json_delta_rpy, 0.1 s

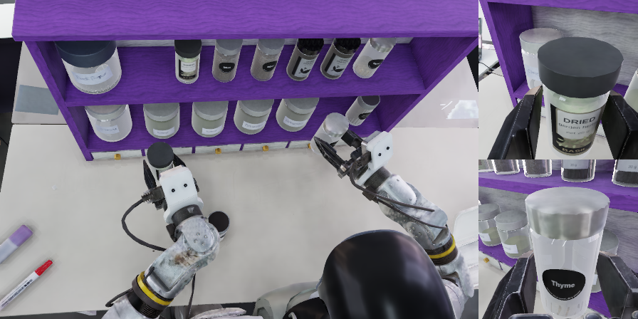R 325 -90 211, 83 53 -15, 53 -85 -1, 42. L 302 217 192, 93 35 -15, 35 -94 1, 40. Camera 13 201 859, 38 -17 -91, -12 -98 13

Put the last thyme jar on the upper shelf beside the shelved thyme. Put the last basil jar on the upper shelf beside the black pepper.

{"right": {"position": {"x": 3.1, "y": -16.9, "z": 12.5}, "rotation": {"roll": 0.0, "pitch": -0.1, "yaw": -4.1}, "grip": 0.00}, "left": {"position": {"x": 4.9, "y": 4.5, "z": 19.4}, "rotation": {"roll": -0.2, "pitch": -0.2, "yaw": -0.8}, "grip": 0.00}}
